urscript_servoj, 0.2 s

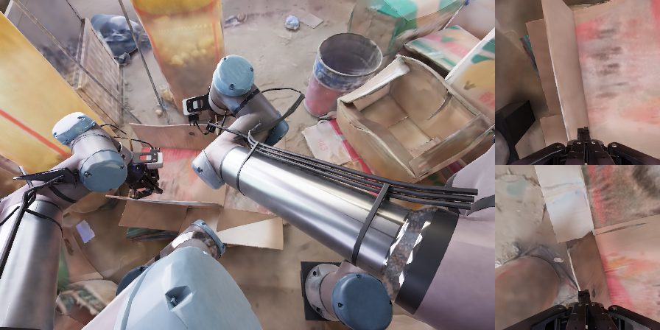R joints -39 -99 -110 -34 86 -22, 505 134 393, 34 32 -89, -92 33 -23, 0. L joints -46 -72 -135 -77 86 147, 281 316 298, -14 -23 -96, 97 -21 -10, 1. Camera 82 0 945, 42 3 -91, 3 -100 -1
servoj([-0.6850, -1.7289, -1.9281, -0.5883, 1.5065, -0.3887]) # right
rq_move(254) # right
servoj([-0.7978, -1.2634, -2.3618, -1.3422, 1.5071, 2.5633]) # left
rq_move(253) # left

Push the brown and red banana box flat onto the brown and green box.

servoj([-0.6735, -1.7680, -1.9340, -0.5434, 1.5012, -0.3779]) # right
rq_move(255) # right
servoj([-0.8224, -1.3275, -2.3158, -1.3786, 1.5196, 2.5624]) # left
